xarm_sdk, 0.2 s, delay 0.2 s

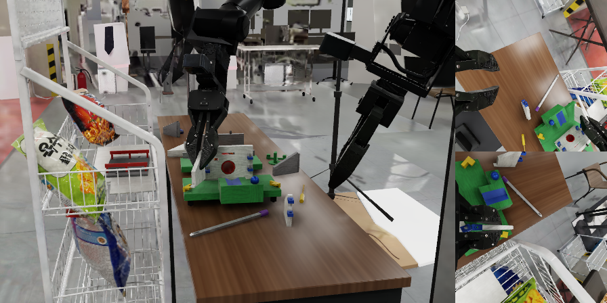R 546 40 107, 25 48 -84, 87 -50 -3, 9. L 360 332 163, 37 -21 -91, -51 -86 -1, 29. Camera 698 1046 438, -20 -94 -29, -98 21 0
right.set_servo_cartesian([545.9, 39.9, 106.5, -178.2, -32.8, 59.0])
right.set_gripper_position(81)
left.set_servo_cartesian([360.0, 332.2, 162.9, -179.5, -25.0, -30.9])
left.set_gripper_position(268)

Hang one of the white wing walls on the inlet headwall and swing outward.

right.set_servo_cartesian([543.5, 34.8, 104.8, -178.5, -33.5, 60.7])
right.set_gripper_position(0)
left.set_servo_cartesian([360.0, 332.2, 162.9, -179.5, -25.0, -31.0])
left.set_gripper_position(266)
